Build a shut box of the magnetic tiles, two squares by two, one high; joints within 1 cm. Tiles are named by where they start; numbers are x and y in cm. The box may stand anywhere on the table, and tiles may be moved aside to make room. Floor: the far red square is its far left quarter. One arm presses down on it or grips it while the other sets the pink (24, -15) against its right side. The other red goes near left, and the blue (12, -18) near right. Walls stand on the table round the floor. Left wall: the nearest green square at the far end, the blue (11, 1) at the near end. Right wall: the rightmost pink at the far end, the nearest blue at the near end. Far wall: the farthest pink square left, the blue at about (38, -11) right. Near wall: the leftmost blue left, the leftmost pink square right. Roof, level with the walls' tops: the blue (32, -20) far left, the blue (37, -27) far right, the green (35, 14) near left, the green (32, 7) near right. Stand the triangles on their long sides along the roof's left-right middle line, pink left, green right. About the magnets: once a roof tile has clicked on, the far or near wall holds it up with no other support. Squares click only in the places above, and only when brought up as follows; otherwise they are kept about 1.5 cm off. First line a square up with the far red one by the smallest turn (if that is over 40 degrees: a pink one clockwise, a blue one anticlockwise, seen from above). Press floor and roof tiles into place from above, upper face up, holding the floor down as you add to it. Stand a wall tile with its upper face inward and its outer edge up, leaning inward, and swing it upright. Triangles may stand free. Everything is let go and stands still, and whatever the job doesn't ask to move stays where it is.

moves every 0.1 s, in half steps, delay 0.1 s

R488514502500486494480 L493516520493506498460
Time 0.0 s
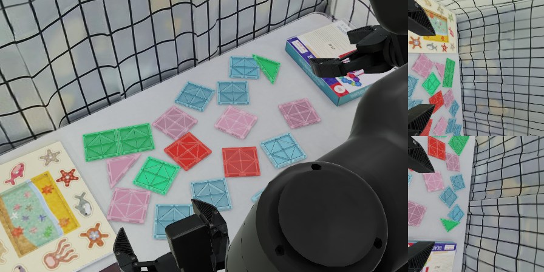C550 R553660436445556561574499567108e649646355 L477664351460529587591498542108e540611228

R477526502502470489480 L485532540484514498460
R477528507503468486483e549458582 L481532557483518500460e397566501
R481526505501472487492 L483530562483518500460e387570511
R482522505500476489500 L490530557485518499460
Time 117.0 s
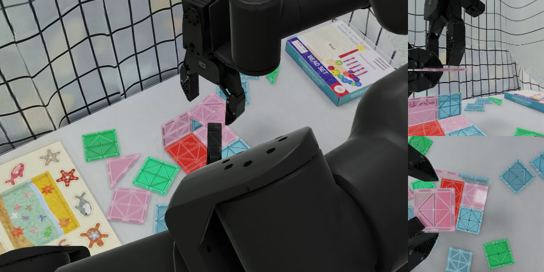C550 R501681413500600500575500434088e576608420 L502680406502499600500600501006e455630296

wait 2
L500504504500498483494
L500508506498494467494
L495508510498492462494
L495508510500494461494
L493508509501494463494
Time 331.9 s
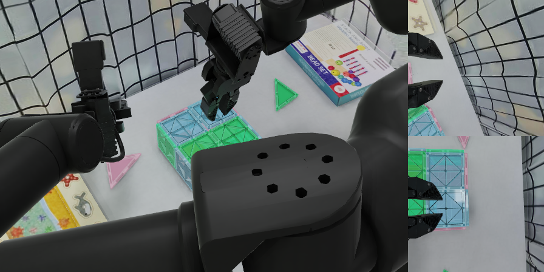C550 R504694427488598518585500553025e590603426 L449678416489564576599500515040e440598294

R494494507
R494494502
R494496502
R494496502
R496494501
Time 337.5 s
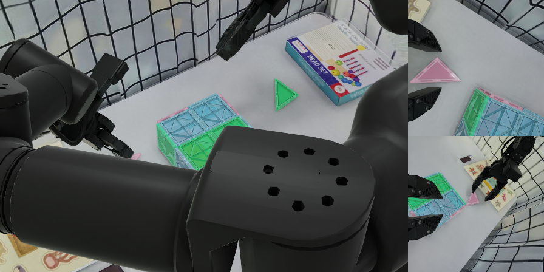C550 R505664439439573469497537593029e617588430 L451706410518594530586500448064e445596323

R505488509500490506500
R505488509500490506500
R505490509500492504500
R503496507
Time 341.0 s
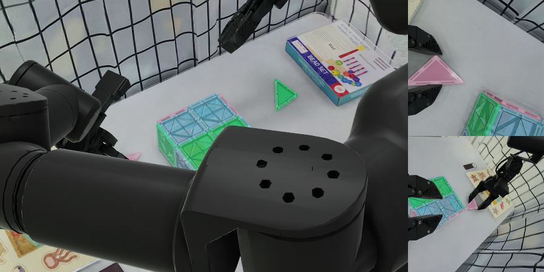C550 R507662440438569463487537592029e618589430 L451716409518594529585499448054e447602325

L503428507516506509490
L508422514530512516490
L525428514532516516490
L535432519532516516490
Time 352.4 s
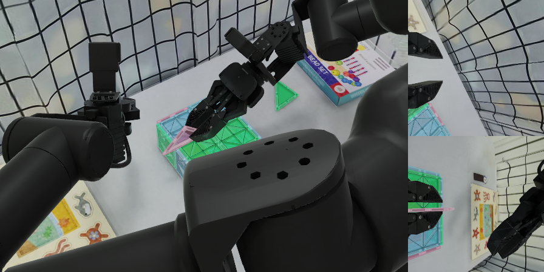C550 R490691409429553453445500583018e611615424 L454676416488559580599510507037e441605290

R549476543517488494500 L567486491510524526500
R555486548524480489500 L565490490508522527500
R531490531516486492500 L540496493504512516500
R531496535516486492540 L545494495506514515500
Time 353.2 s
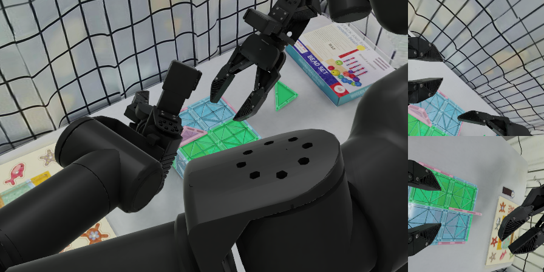C550 R507690423447571454428491569061e615605427 L474671414492547588590542486031e442606290

R527506537514490492500 L544492496506514515500e504514499
R528506534515488494500 L543494494506514515500
R544514543522480490500 L552484497509520524500
R531510535516486492500 L543492494506514515500
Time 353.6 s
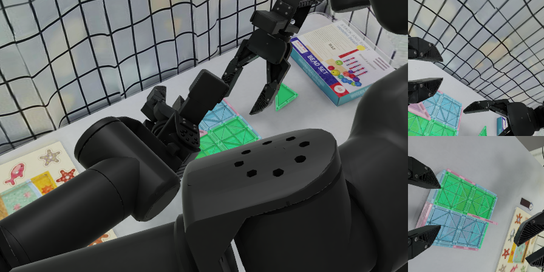C550 R513692428456579457421489560065e615604428 L481668414495541591582554480031e442608290

R529508536516486492500 L544492496506514515500
R542514542521480488500 L552488495509518524500
R530508533514488492500 L544492496506514515500
R528508534514486492500 L543492494504514516500
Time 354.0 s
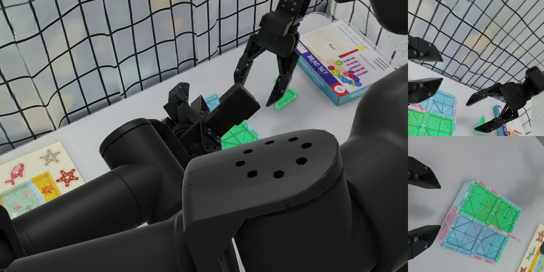C550 R522695436468587464413488548065e615601428 L491666413500536593570567474031e443609292

R544516543521480488500 L550486496509518524500
R530510533516486492500 L545490495506516515500
R529508532516486492500 L543494494504514516500
R543514544521480488500 L550486496509518524500
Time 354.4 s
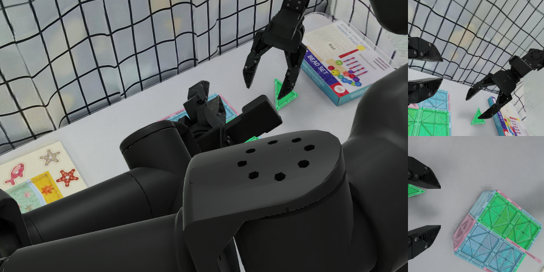C550 R528697443477593471408489538065e614600429 L499664412506532595558576471031e443609295

R530508533516486492500e502502499 L545490494506516517500e505508513
R530508533516486492500e504504499 L536496495504514516500e504508509
R538514537517482489500 L539492496506514517500
R532512528512488491500 L536494495504510511500
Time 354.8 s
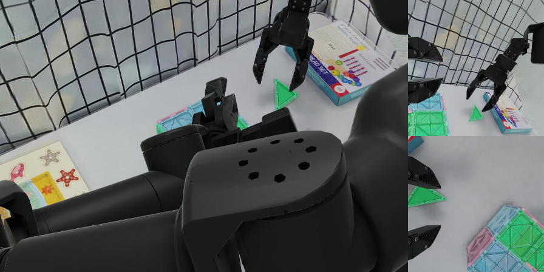C550 R536700452488598483403492523065e614599429 L508661411512528595542586470031e443610299

R525508525512488493500 L514500497500504504500
R525508527514486492500
R525508525512488493500
R521508520510492494500
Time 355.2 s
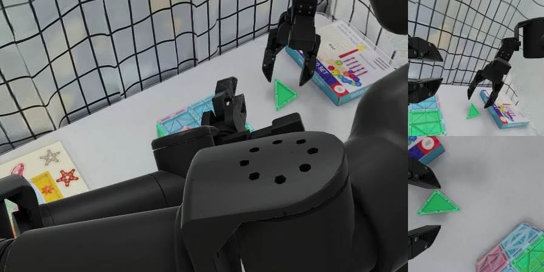C550 R542702457495599491401496514065e614598429 L510661411514527595538587469031e444610301

R514504514507494497500
R507506508504494499500
R507510506504496499500
R505514507505496496500
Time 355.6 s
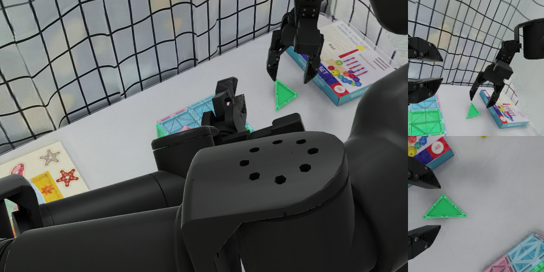C550 R545704459497600495401498510065e614598429 L511661411514527595538587469031e444610301

R505514502503496497500
R504514500503496497500
R510516503503496497500
R504512500
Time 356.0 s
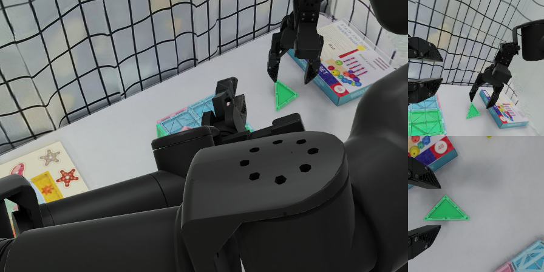C550 R546706461499600499400500508065e613598429 L511661411514527595538587469031e444610301

R504506499
hold
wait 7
R501516502
R501530502
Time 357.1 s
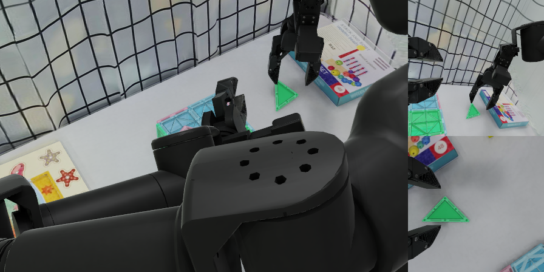C550 R546707461500600499400500507065e612599429 L511661411514528595538587469031e444610301

R504532499
R504526499
R500514500
R500512500
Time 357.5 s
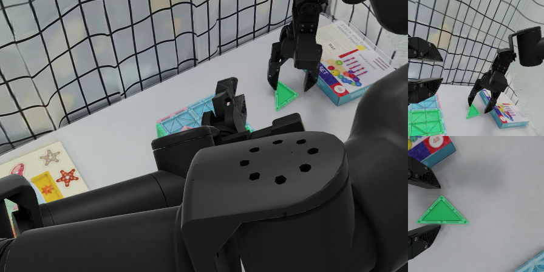C550 R546713461500600499400500507065e610602429 L511661411514528595538587469031e444610301

R500512500
R502516499
R502516499
R500516500
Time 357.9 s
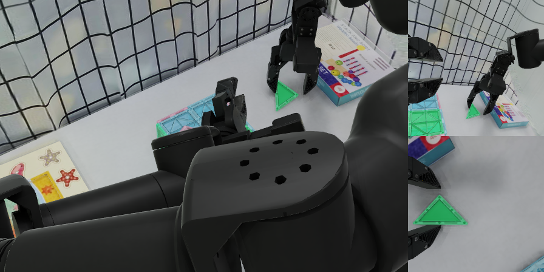C550 R546715462500600499400500507065e609603428 L511661411514528595538587469031e444610301

R500512500
R501506497
hold
R500500500500500500478
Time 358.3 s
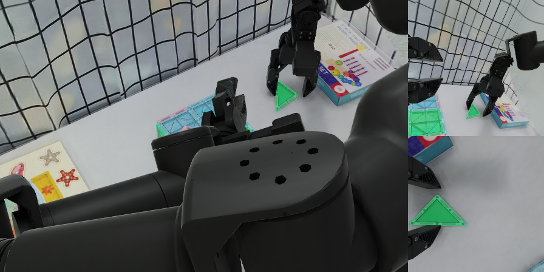C550 R546717461500600499400500506065e608604428 L511661411514528595538587469031e444610301

R500500500500500500478
R500500500500500500483
R500500500500500500491
R500500500500500500491
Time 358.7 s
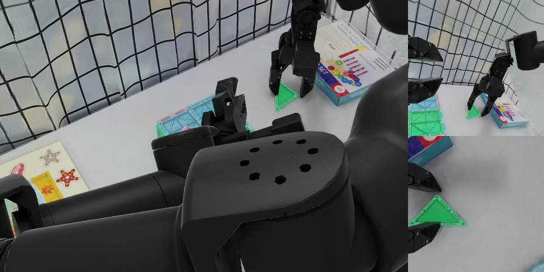C550 R546717461500600499400500506054e608604428 L511661411514528595538587469031e444610301

R500500500500500500491
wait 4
R499474498499506498490
R499446496499512496490
R487428488499520496490
R479424478496526495490
R479438474496520495490
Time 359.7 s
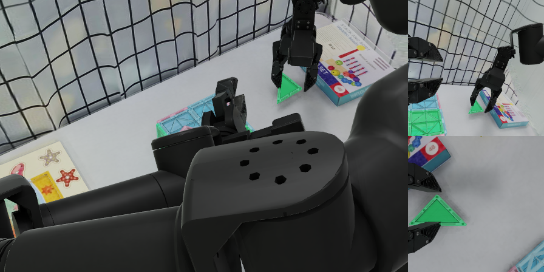C550 R547708459505600497402505518053e612600429 L511661411514528595538587469031e444610301

R478440472496522495490
R479438463495526493490
R477444468496520495490
R477444468496520495490
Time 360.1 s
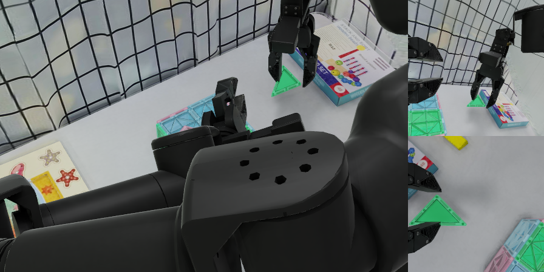C550 R544697452510599492407512534053e613596430 L511661411514528595538587469031e444610301

R477440464495526493490
R476444466496522495490
R476444466498520494490
R477440462497524493490e484492502
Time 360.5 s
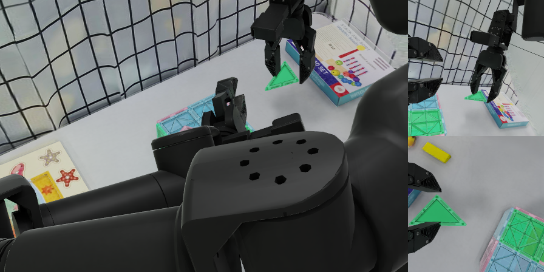C550 R542688445514598487415519550053e612593430 L511661411514528595538587469031e444610301

R474444465496520495490e484492502
R476446464494522496490 L519496504502504506500
R480442460495526491490 L534492506504508509500
R476444466498520494490 L537490507505508507500
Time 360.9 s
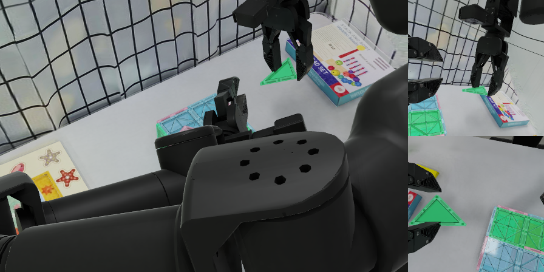C550 R539678438517597480427526563053e608591431 L513661411515527595535588469031e444611303

R477450468497518497490 L537490507504508509500
R483454472496518495490 L540490508504508511500
R482458475499516496490e475466501 L541488508505508509500
R484466480499512498490e478466500 L532490505503506507500
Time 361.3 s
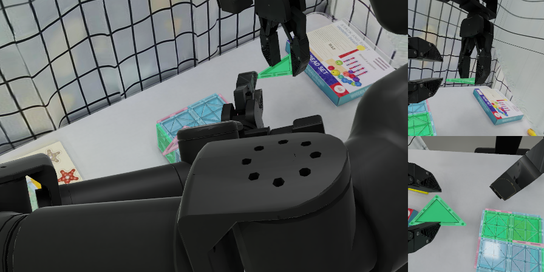C550 R536669431518595475438531572053e603588431 L520659413518526595527591470031e446612309

R490474491501506497490 L522494502502504506500
R493480492499506498490 L518492502504504505500
R494482490497506499490 L516496502502504506500
R492482490499506498490 L514494503
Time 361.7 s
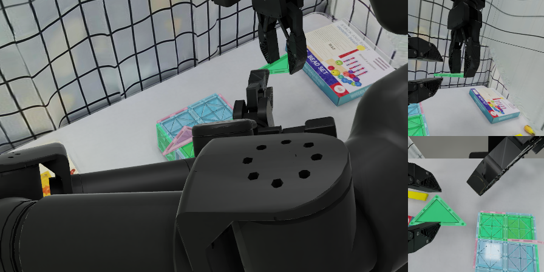C550 R535665429519595474442532575053e600584431 L524658414520525595523593471031e447612313

R493480492500506500490e489476498 L514494503501504504500
R492482490500506500490e491474499 L514494503
R494482496499506498490 L512494504503502503500e505506507
R493484494 L511496502501502504500
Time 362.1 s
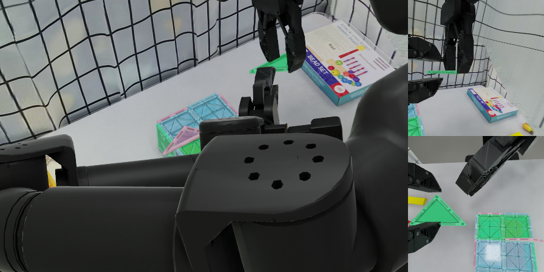C550 R534662426519594472447534578053e599581431 L527657414522525594520594471031e448612316

R495490498 L506500500
R497494499 L504496500
R497496499
R498494501
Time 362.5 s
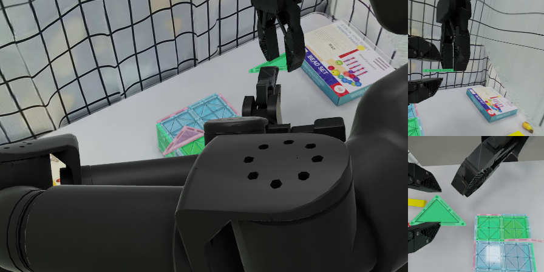C550 R534661426519594471448535578053e598580430 L528657414522525594518594471031e448613317

R498494501
R498496501
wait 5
L504508522
L510514543502500499500
L512518553
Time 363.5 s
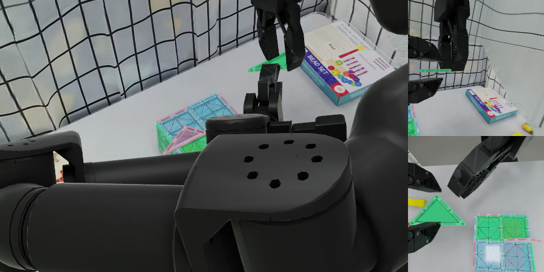C550 R533661426519594471448535578053e598580430 L529657416522525594518594471031e449613318

L513520551502498499500
L508512531502498499469
Re497490499 L504508509500500500469
Re497490499 L498504501500500500478
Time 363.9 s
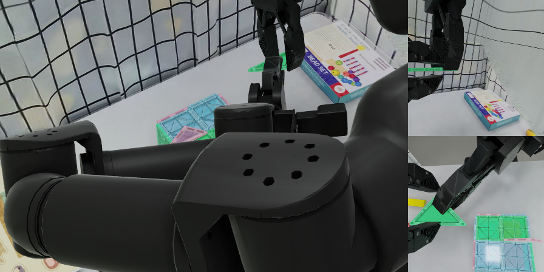C550 R533661426519594471448535578053e598580430 L531660425522523595519594473014e453616324

L499502498500500500494
L499504498500500500494
L499504498500500500494
R500500500502502499514 L499504498
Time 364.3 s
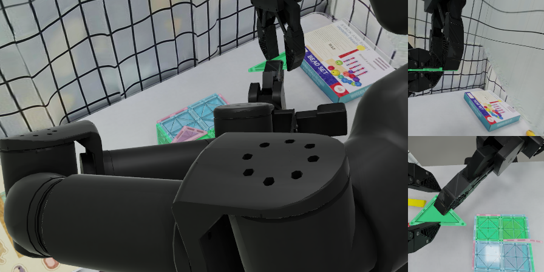C550 R533661426519594471447535578053e598579430 L531660425522523595519595473006e453616324

R500500500500502500513 L499504498
R498500501500500500510
hold
hold
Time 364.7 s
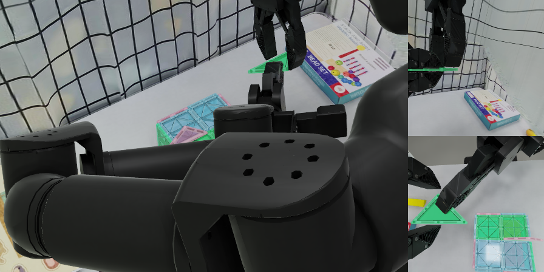C550 R533661426519594471448534578065e597579430 L531660425522523595519594473006e453616324

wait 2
R497480503
R494460511
R507448525 L489506500486500492494
R527446532 L478514500475500484494
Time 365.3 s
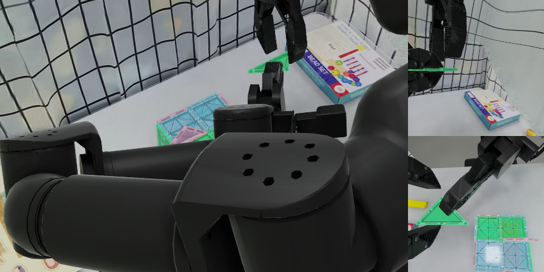C550 R533656427519594470448535578065e598576430 L531661425522525594520594471006e453616324

R525466527 L480500503484500487494
R538488520e538472498 L482500505487500488494
R560504516e555478498 L481510501480500486494
R562502521 L476504505483498489494
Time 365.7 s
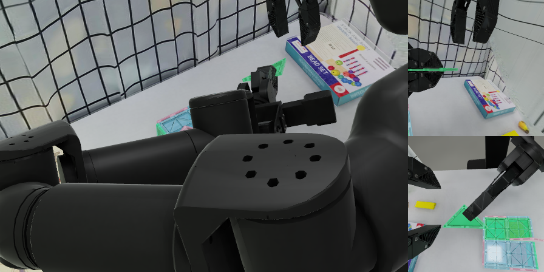C550 R540650431519594471448535578065e604571430 L528664424526536590529586457006e449613319

R560508516 L475504503480500486494
R564512516 L475512501473500480494
R559512514 L464510505471498481494e488492475
R547510510 L467512504471500481494
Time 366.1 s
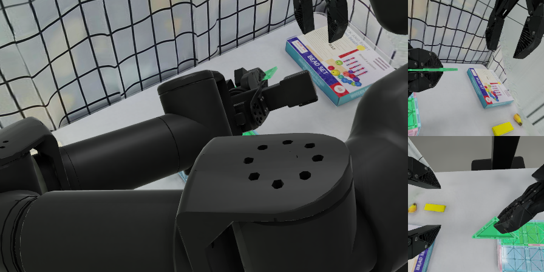C550 R551652434519594471448535578065e615570430 L524667424530547583537575444006e447610316

R526504505 L469514503471498481494
R510502503e507484495 L467516504471498481494
Re497482497 L470512505473500480494
R501498504 L468516506471498481494
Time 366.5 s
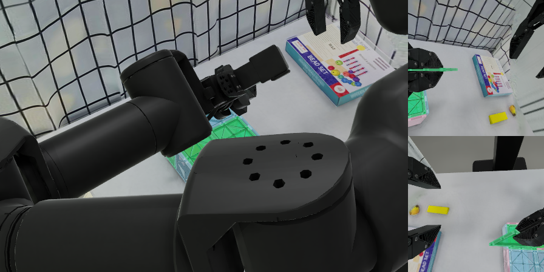C550 R557653435519594470448535578065e620570429 L519671423538559571546554430006e445609313

L472518504471498481494
L474518506471500481494
L476522505471500479494
L477522507471500481494
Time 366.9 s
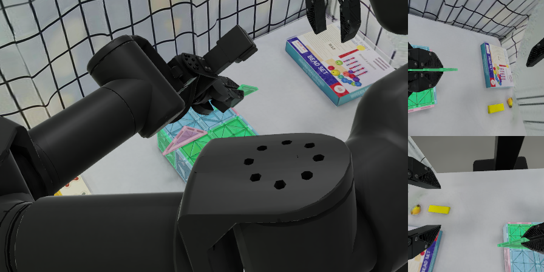C550 R557653435519594471448535578065e620568429 L513676422549568554552527419006e445608315

L485524506471500481494
L491522505476498483494e516518524
Re497488499 L496516506483498489494e513518517
Re497486497 L499516503491500493494
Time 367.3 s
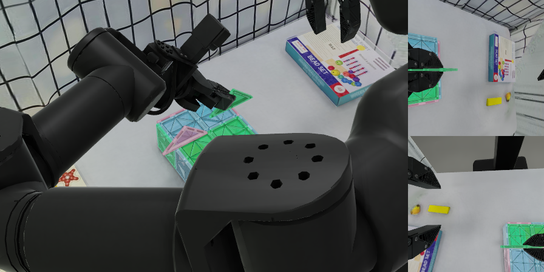C550 R557653435519594471448535578065e620568429 L510680423557571542554507416006e447609319

R499498503 L503512501
L502514499
L504514499497500499494
L504516499
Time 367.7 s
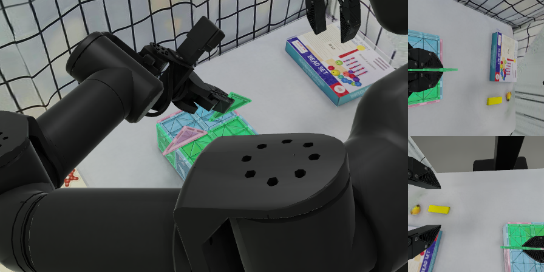C550 R557653435519594471448535578065e620567428 L510684423559570540555502416006e449611320

L504516499
L504510499
L504504499
L504500499
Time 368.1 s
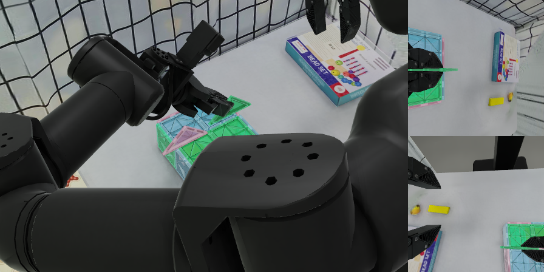C550 R557653435519594471448535578065e619567428 L510686423559571540555501417006e449612321

L504500499
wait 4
L503506501
L503512501
L501516502
L499514503
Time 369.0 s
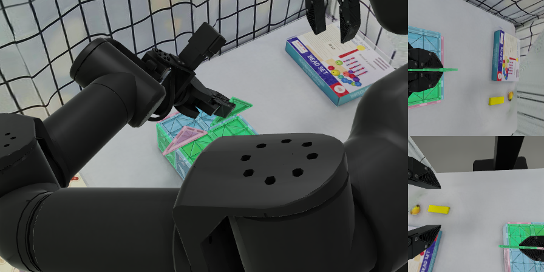C550 R557653435519594471448535578065e619567428 L510687423559571539554501416006e450613321

L499512503
L498512501
L499510498
L500508500
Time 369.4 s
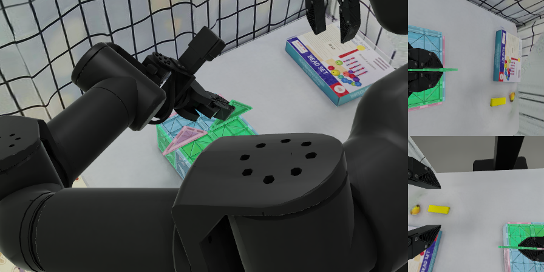C550 R557653435519594471448535578065e619567428 L510690424559571539555501416006e451614322

L498506501
L498506501
L498506501
L498504501
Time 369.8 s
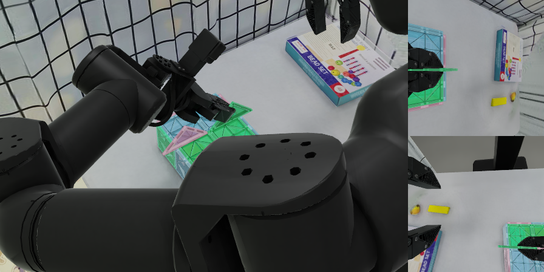C550 R557653435519594471448535578065e619567428 L511691423559571539554501416006e451614322

L498504501
L498504501
L498506501
L500500500
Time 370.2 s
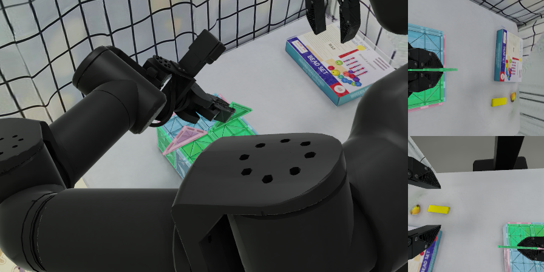C550 R557653435519594471448535578065e619567428 L511691424559570539554501416006e451614322

hold
hold
hold
hold
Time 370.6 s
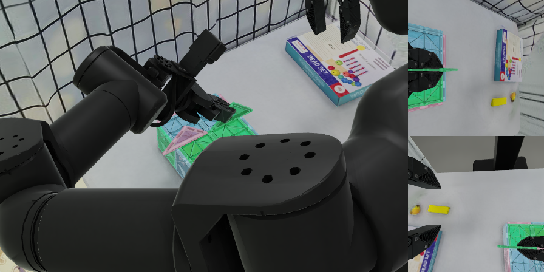C550 R557653435519594471448535578065e619567428 L511691424559570539554501416006e451614322

L498500501500500500516
L498500501500500500516
L498500501500500500514
L498500501500500500507
hold
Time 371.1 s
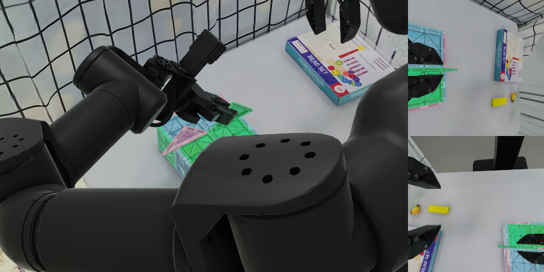C550 R557653435519594471448535578065e619567428 L511691424559571539554501416019e451614322

hold
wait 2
L488484492
L476470483
L455454472
